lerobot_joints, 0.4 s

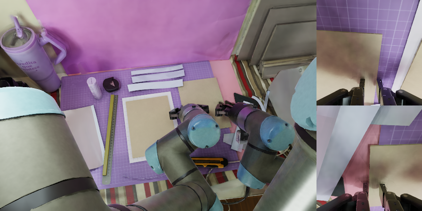R joints 67 -59 147 -217 -70 -17, 516 -282 16, 66 9 -74, -6 100 7, 22. L joints 25 -55 113 -169 -58 -62, 516 -139 16, 60 -3 -80, -5 100 -8, 22. Camera 149 2 779, 45 -5 -89, -10 -100 0
{"right_j1.pos": 66.8, "right_j2.pos": -58.6, "right_j3.pos": 146.8, "right_j4.pos": -216.6, "right_j5.pos": -70.0, "right_j6.pos": -17.0, "right_grip.pos": 25, "left_j1.pos": 25.4, "left_j2.pos": -54.7, "left_j3.pos": 113.0, "left_j4.pos": -169.0, "left_j5.pos": -58.1, "left_j6.pos": -62.3, "left_grip.pos": 25}

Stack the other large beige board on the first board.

{"right_j1.pos": 67.7, "right_j2.pos": -58.5, "right_j3.pos": 146.9, "right_j4.pos": -216.8, "right_j5.pos": -70.5, "right_j6.pos": -16.4, "right_grip.pos": 25, "left_j1.pos": 25.2, "left_j2.pos": -54.3, "left_j3.pos": 112.4, "left_j4.pos": -168.5, "left_j5.pos": -58.2, "left_j6.pos": -62.5, "left_grip.pos": 26}
